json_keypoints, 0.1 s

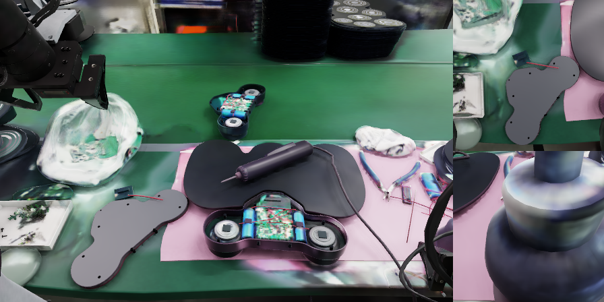R 206 -348 52, 92 9 -38, 6 -99 -9, 98. L 280 263 302, 46 0 -89, 0 -100 0, 98. Camera -116 13 541, 76 4 -64, 3 -100 -3
{"right": {"points": [95.6, -358.4, 97.8, 202.3, -288.9, 57.1, 209.6, -406.3, 46.9]}, "left": {"points": [225.1, 263.9, 408.3, 279.8, 204.3, 301.8, 279.8, 322.5, 301.2]}}

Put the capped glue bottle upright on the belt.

{"right": {"points": [100.6, -368.1, 102.5, 210.4, -306.2, 57.9, 212.6, -424.4, 56.0]}, "left": {"points": [225.0, 263.9, 408.4, 279.7, 204.3, 301.9, 279.8, 322.5, 301.3]}}
